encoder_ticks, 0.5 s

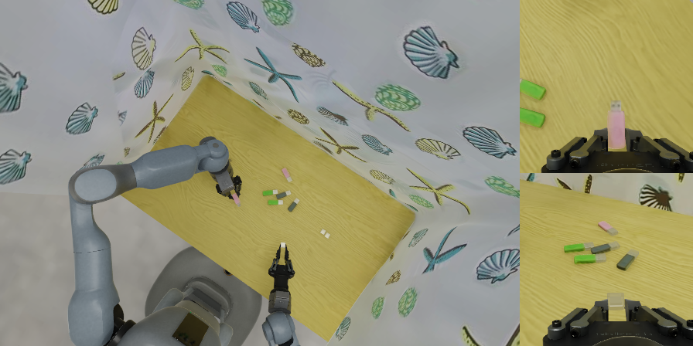R joints -64 30 -11 127 52 -20 27, 407 -118 72, 72 38 -57, 47 -88 0, 18. L joints -38 -52 95 -79 -37 -8 62, 460 131 74, -23 -36 -90, -85 53 0, 19. Camera 468 23 1451, 9 6 -99, 56 -83 0
1324,2394,1923,3497,2639,1824,2354,18,1611,1458,3133,1146,1630,1957,2755,19

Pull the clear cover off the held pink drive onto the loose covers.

1307,2393,1971,3453,2696,1858,2403,0,1649,1460,3109,1232,1637,1924,2781,0
